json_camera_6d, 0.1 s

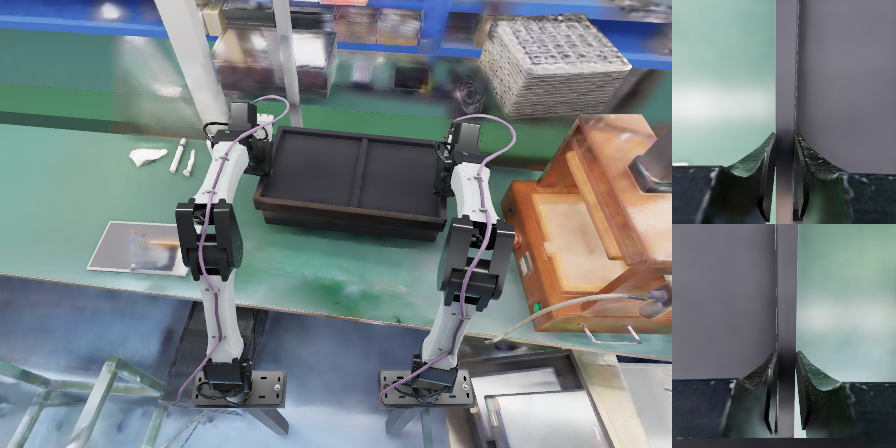R 284 -84 1007, 10 -3 99, 99 12 -10, 17. L -197 -144 1057, 11 -3 99, 99 12 -11, 17. Camera 945, -2 -56 -83
{"right": {"position": [0.284, -0.084, 1.007], "rotation": [0.117, -0.992, -0.037, 0.988, 0.120, -0.098], "gripper": 0.017}, "left": {"position": [-0.197, -0.144, 1.057], "rotation": [0.115, -0.992, -0.042, 0.987, 0.119, -0.108], "gripper": 0.017}}

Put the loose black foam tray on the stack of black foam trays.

{"right": {"position": [0.287, -0.101, 1.014], "rotation": [0.120, -0.992, -0.039, 0.987, 0.123, -0.106], "gripper": 0.000}, "left": {"position": [-0.195, -0.161, 1.064], "rotation": [0.106, -0.993, -0.048, 0.989, 0.110, -0.102], "gripper": 0.000}}
